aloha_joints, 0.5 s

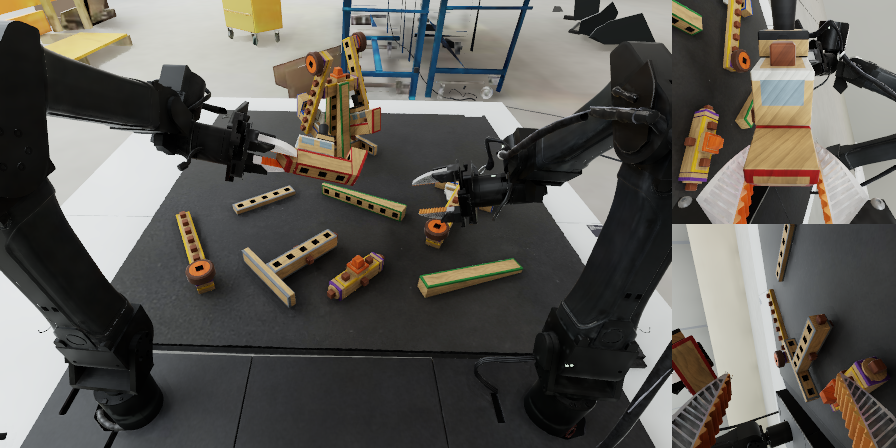R joints -1 101 51 -16 -68 29, 347 -158 151, 25 91 -33, -14 -31 -94, 63. L joints -3 87 57 -24 69 -17, 315 101 250, 13 -95 -29, -31 -32 90, 31. Camera -218 11 557, 77 0 -64, 1 -100 1
[-0.059, 1.512, 0.993, -0.416, 1.200, -0.296, 0.34, -0.017, 1.767, 0.889, -0.281, -1.181, 0.498, 0.70]

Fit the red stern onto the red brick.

[-0.071, 1.615, 1.128, -0.501, 1.275, -0.405, 0.22, -0.037, 1.756, 0.848, -0.207, -1.253, 0.375, 0.70]
